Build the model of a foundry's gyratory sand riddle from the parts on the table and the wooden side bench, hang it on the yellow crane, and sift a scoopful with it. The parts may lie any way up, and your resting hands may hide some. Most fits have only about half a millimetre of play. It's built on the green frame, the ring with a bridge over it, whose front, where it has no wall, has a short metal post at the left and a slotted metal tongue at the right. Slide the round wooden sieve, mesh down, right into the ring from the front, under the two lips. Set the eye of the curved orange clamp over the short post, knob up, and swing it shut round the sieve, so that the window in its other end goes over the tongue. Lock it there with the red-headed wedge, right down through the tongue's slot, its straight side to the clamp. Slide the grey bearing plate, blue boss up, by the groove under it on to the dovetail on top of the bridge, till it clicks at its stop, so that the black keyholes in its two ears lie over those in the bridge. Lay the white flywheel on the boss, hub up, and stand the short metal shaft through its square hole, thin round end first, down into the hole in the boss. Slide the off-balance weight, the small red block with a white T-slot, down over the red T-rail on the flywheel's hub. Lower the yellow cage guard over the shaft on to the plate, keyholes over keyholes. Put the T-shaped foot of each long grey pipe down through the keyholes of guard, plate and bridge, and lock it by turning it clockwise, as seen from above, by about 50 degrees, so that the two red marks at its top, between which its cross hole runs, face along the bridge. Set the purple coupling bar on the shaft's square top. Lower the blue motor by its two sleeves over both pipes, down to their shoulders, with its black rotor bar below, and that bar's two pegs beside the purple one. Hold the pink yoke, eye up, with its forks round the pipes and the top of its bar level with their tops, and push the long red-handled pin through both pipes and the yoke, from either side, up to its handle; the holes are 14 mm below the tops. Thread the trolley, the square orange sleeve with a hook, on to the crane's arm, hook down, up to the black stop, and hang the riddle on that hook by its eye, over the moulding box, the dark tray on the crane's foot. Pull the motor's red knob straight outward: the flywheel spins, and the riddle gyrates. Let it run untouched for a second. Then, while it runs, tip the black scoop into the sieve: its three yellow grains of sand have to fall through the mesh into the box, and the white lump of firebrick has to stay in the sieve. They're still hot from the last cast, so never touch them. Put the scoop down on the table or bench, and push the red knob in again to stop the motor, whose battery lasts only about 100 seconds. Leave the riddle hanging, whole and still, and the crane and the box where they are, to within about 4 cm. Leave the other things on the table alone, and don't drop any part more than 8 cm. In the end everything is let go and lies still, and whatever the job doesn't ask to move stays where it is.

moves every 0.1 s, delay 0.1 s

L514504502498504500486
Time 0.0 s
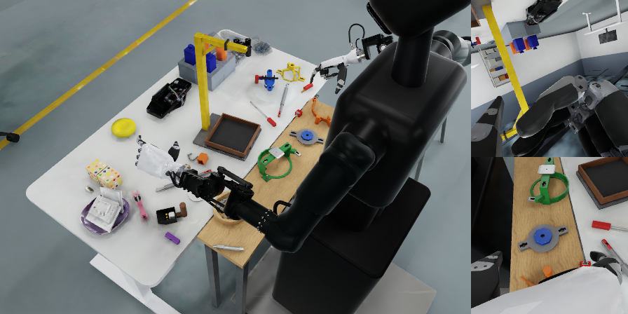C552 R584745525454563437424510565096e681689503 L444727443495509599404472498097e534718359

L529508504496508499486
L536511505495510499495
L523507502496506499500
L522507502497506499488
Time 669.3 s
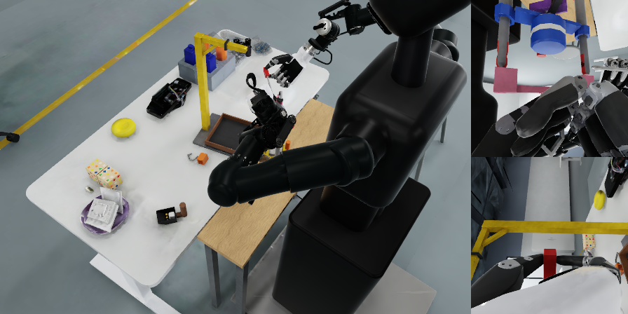C552 R529727525401498487497600501012e632666528 L538714469575552541453497588019e499673366

hold
hold
hold
L500500501
hold
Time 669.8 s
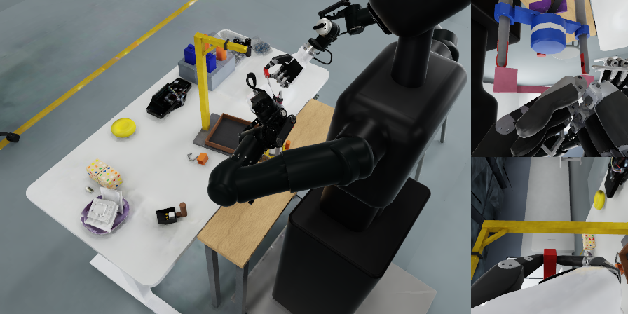C552 R529727525401498487497600501012e632666528 L538714469575552541453497588019e499673366

hold
Le499495502
Le499495502
hold
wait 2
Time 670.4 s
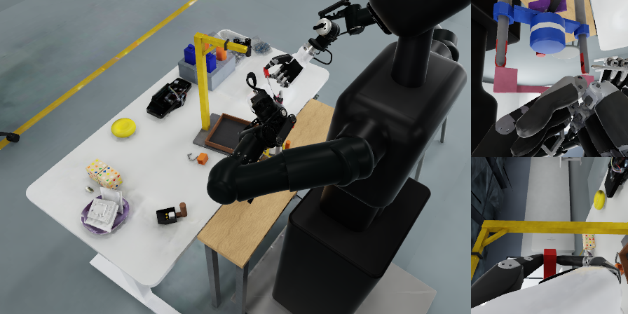C552 R529727525401498487497600501012e632666528 L538714469575552541454497589019e499672366

hold
L500500500
L499499500
hold
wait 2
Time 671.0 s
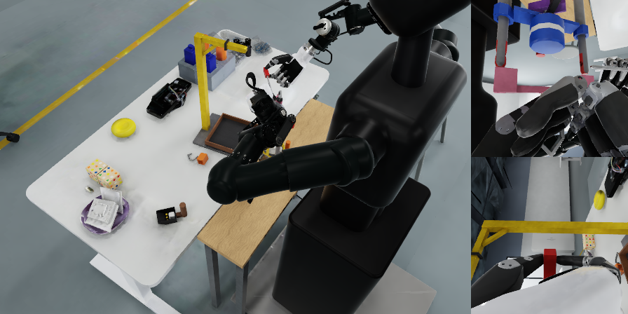C552 R529727525401498487497600501012e632666528 L538714469575552541453497588019e499672366

hold
L500503500
L500506500
L500506500
L501506500
L500500500
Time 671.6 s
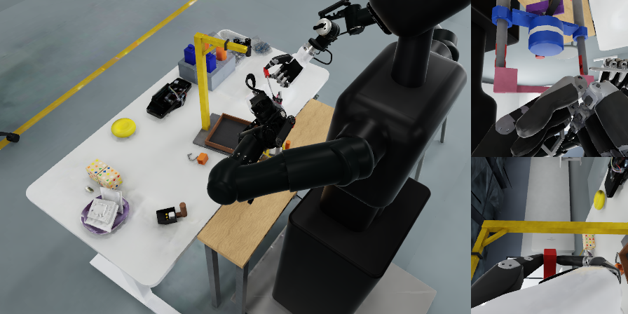C552 R529727525401498487497600501012e632666528 L538715469575552541454496588019e499672366

L500500500500500500490
hold
hold
hold
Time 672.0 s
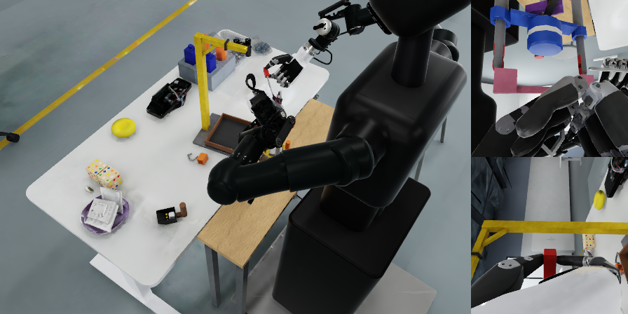C552 R529727525401498487497600501012e632666528 L538715470575552541454496589019e499672366

hold
L500503500
L500506499
L500508499
L500500500500500500490
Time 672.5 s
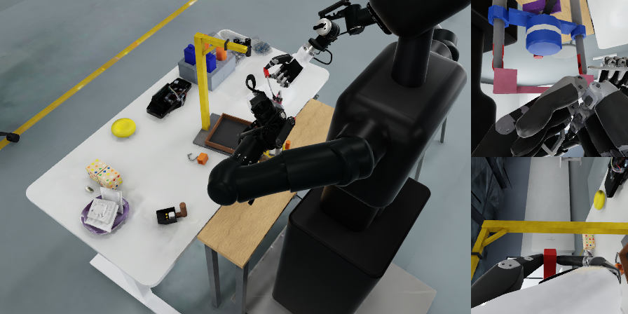C552 R529727525401498487497600501012e632666528 L538715470575552542454495589019e499673366

L500500500
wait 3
L500499500
L500497500
L500497500
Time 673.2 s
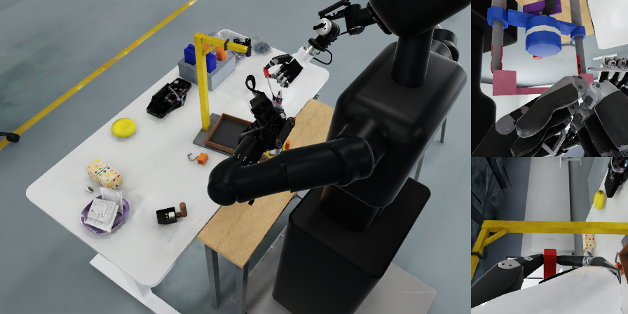C552 R529727525401498487497600501012e632666528 L538715470575552542454495589019e499673366

L500497500
hold
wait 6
L500500498
L500501496501500499490
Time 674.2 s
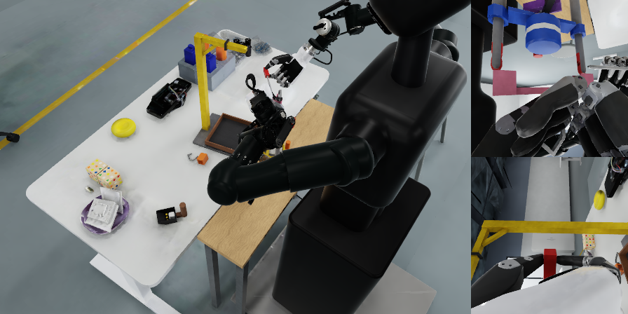C552 R529727525401498487497600501012e632666528 L538714470575552542454495589019e499672366

L501501498
hold
hold
hold
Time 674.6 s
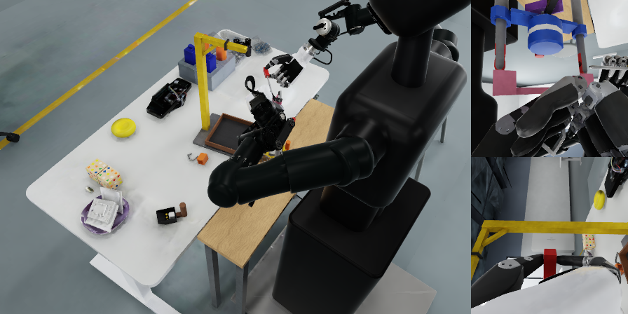C552 R529727525401498487497600501012e632666528 L538714469575551542454495588019e499673364

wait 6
L501503500
L501506500
L500505500
L500500500
L500500500500500500490
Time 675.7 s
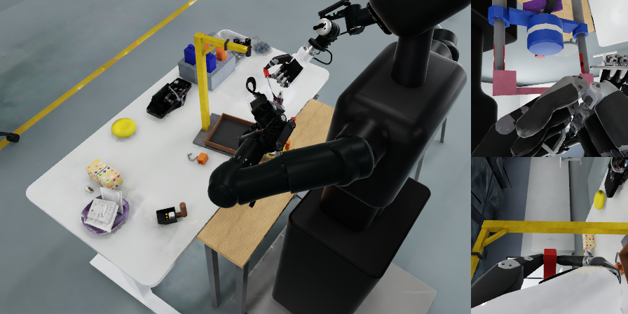C552 R529727525401498487497600501012e632666528 L538715469575550543454494589019e499673365

hold
hold
hold
hold
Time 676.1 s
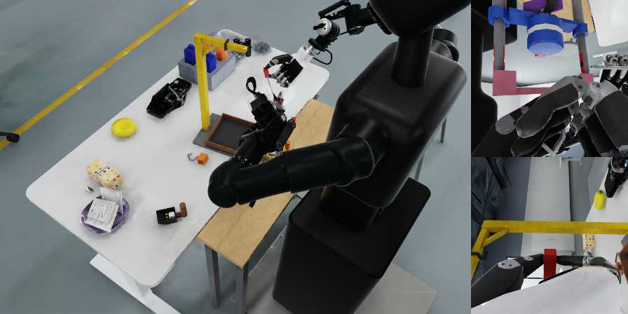C552 R529727525401498487497600501012e632666528 L539715469575550543454493589019e499673365

L499503500
L499506499
L498508499
L500500500500500500490
L500500500
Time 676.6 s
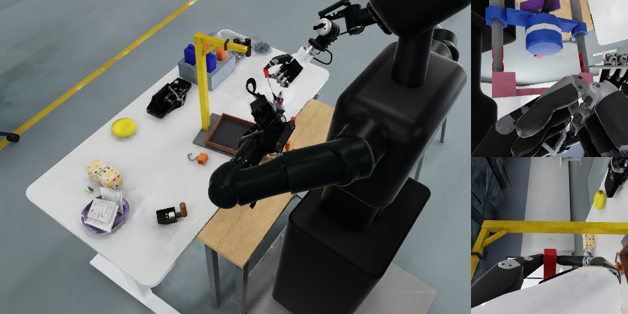C552 R529727525401498487497600501012e632666528 L539715470575550543454492589019e499674365

hold
hold
hold
L500498500
L500496500
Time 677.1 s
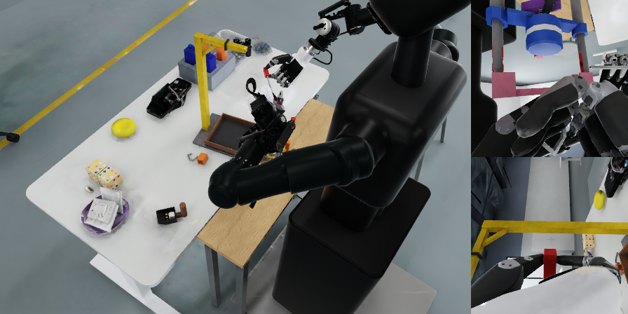C552 R529727525401498487497600501012e632666528 L539715470575550543454493589019e499674365

L500496500
L499498500
hold
hold
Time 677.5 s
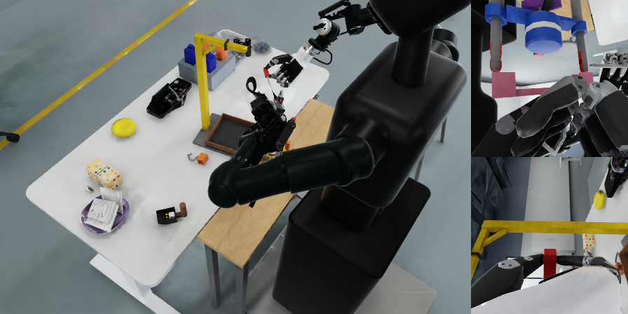C552 R529727525401498487497600501012e632666528 L539715470575550543454493589019e499673365

hold
L498499499501499499490
L498498497501498498490
L499499498
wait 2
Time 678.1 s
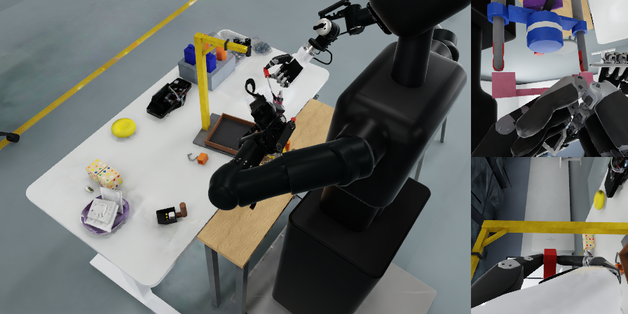C552 R529727525401498487497600501012e632666528 L538714469576548544453493588019e499673363

hold
L499503500
L499506500
L500506500
L501506500
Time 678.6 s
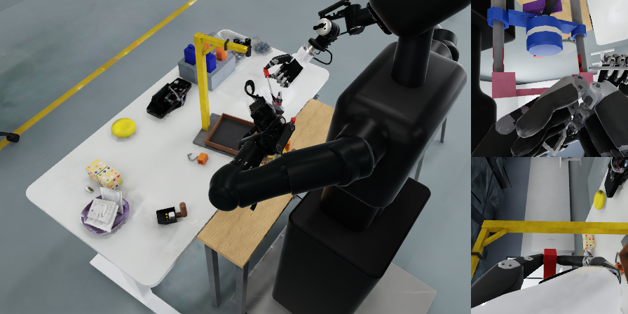C552 R529727525401498487497600501012e632666528 L538715469575548545453492588019e499674363

L500508499
L500500500500500500490
L500500500
hold
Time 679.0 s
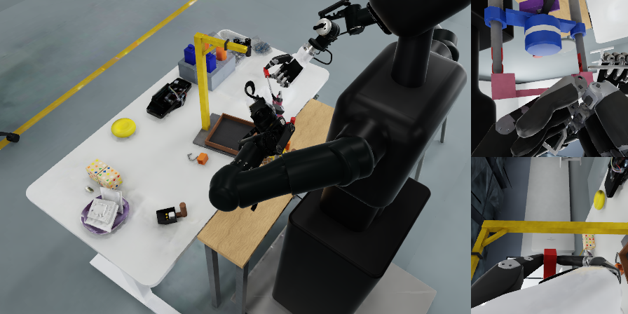C552 R529727525401498487497600501012e632666528 L538715470575548545453491588019e499675363

hold
hold
L501503500
L501506500
L500508499
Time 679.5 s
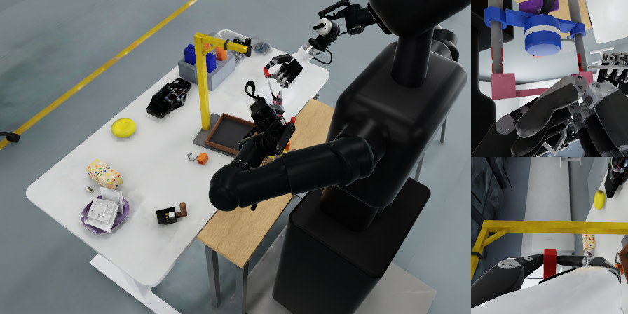C552 R529727525401498487497600501012e632666528 L538715470575548545453491588019e499675363

L500500500500500500490
L500500500
hold
hold
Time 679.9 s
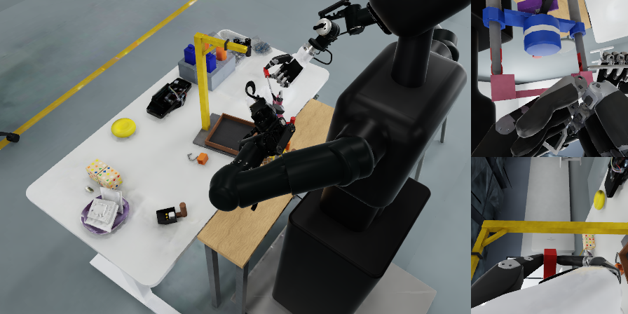C552 R529727525401498487497600501012e632666528 L538715470575548546453490588019e499675364

hold
L500498500
L500496500
L500496500
hold
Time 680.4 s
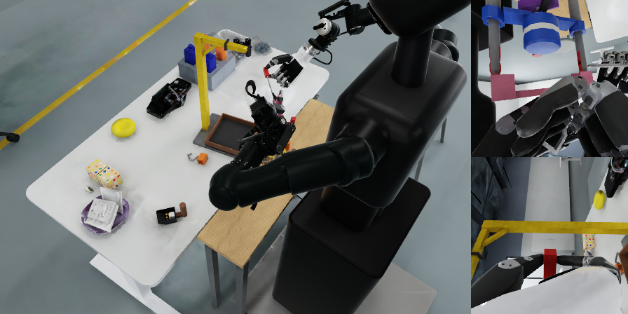C552 R529727525401498487497600501012e632666528 L538715470575548545453491588019e499675364

hold
hold
L500500498503500497490
L501499496504500495490
L499501497502499496490
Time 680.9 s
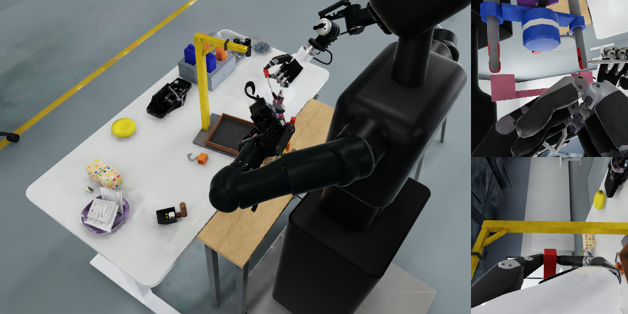C552 R529727525401498487497600501012e632666528 L539714470577545546453489588019e500675363

hold
hold
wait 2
L499503500
L500506500
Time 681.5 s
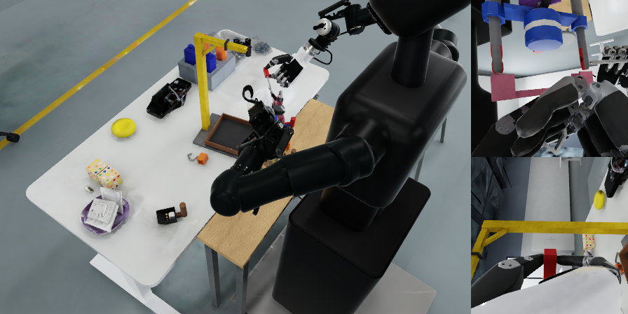C552 R529727525401498487497600501012e632666528 L538714469577542547452489587019e500676361

L500506500
L501507500
L500500500
L500500500500500500490
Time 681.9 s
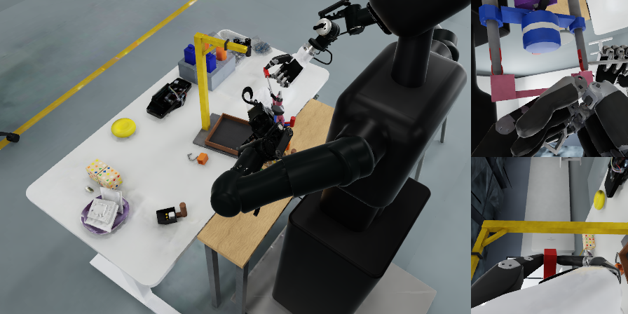C552 R529727525401498487497600501012e632666528 L538715470577542548452488587019e500676361

hold
hold
hold
hold
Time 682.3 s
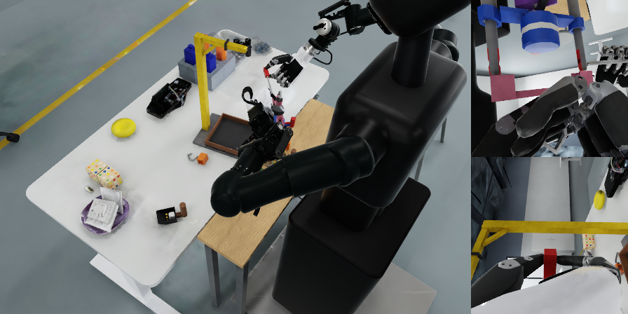C552 R529727525401498487497600501012e632666528 L538715470577542548452488587019e500676361

L500503500
L501506499
L501508499
L500500500500500500490
L500500500
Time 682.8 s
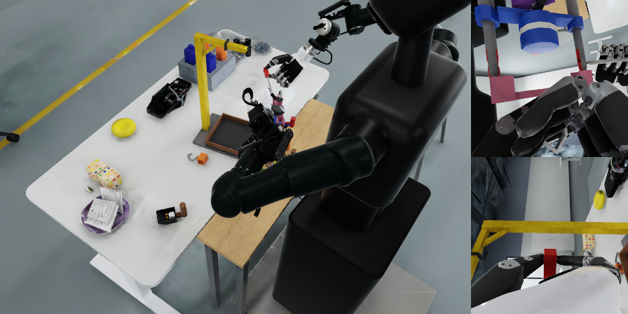C552 R529727525401498487497600501012e632666528 L538715470577541548453486587019e500677361

hold
hold
hold
L501498500
L501496500
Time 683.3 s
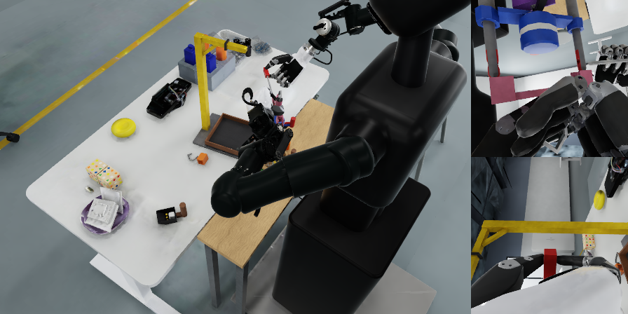C552 R529727525401498487497600501012e632666528 L538715470577541549452487587019e500677361

L501496500
hold
hold
hold
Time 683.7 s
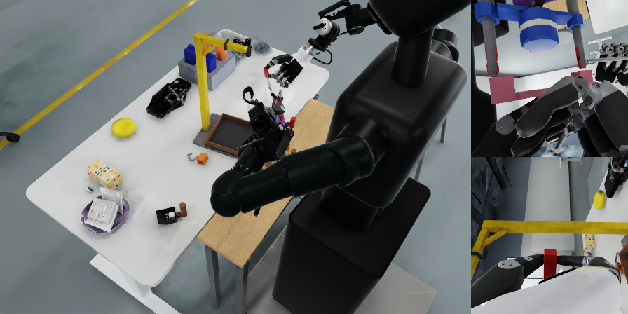C552 R529727525401498487497600501012e632666528 L538714470577541548452487587019e500676361

L500500498500499499490
L500500497500498498490
L500500498
hold
hold
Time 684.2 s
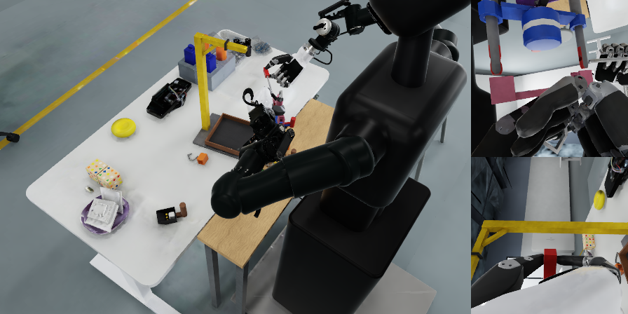C552 R529727525401498487497600501012e632666528 L539714469577540550451488586019e501677360

hold
L499500500
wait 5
L499504500
L499507500
L500506500
L501506500
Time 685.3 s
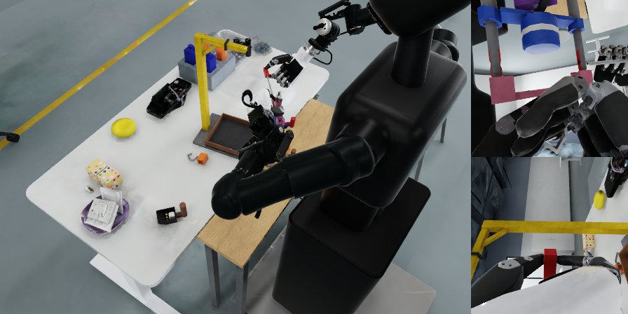C552 R529727525401498487497600501012e632666528 L538715469577540550451487586019e501677360

L500500500
L500500500500500500490
hold
hold
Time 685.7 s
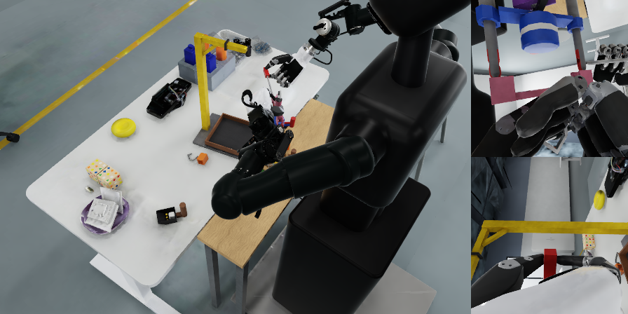C552 R529727525401498487497600501012e632666528 L538715470577540550451486586019e501677360

hold
hold
L501503500
L501506499
L501508499
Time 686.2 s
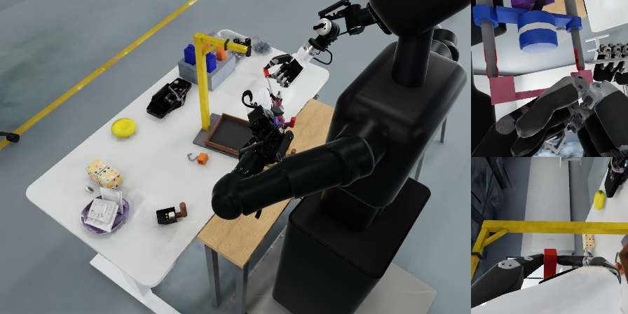C552 R529727525401498487497600501012e632666528 L538715470577539551451485586019e501677360

L500500500500500500490
L500500500
hold
hold
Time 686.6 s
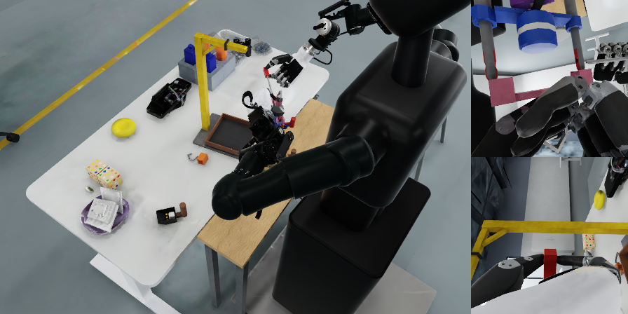C552 R529727525401498487497600501012e632666528 L538715470577539551451485586019e501678360

hold
L500498500
L500495500
L501494498501499498490
L502495497502498497490
L502498498
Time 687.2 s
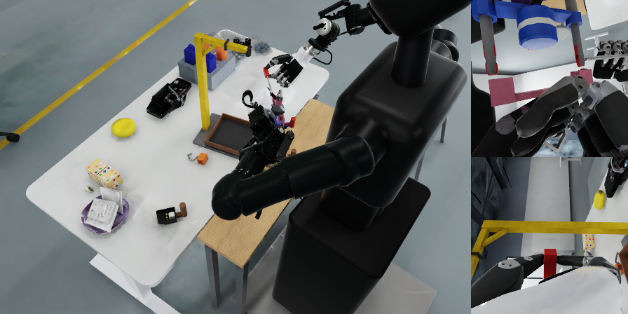C552 R529727525401498487497600501012e632666528 L538714469577538552450485585019e501677359

hold
hold
hold
L500500499503499499490
L500502499505498499490
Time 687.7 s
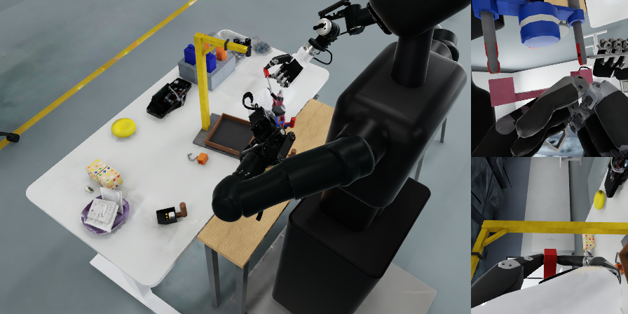C552 R529727525401498487497600501012e632666528 L538713469577536553449485584019e501678359

L500504498502499499490
L501502499
hold
hold
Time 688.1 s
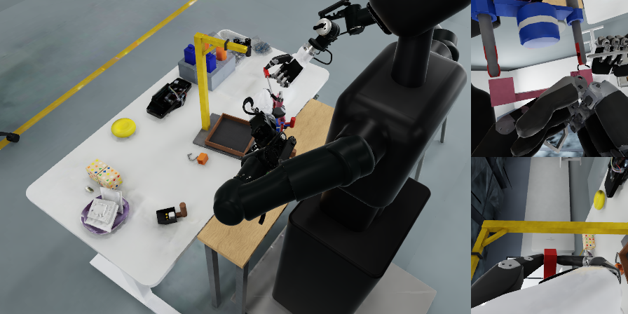C552 R529727525401498487497600501012e632666528 L539714469576533555448483583019e502679357

hold
L500502500
L500503500
L500504500
L501504500
L501503500
hold
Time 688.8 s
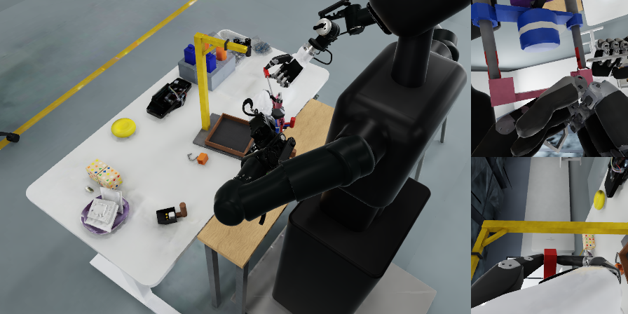C552 R529727525401498487497600501012e632666528 L538715469576534555448483583019e502680357

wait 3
L501500500
L501501500
L501502500
L500502500
